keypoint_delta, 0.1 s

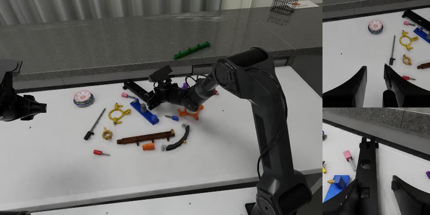R -58 545 643, -62 47 62, 72 2 70, 46. L -333 357 381, -2 72 70, 100 6 -3, 27. Camera 582, -3 70 72, 100 4 0

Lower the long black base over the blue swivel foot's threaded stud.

R521489477501507496508506502 L500500500505500500496499500
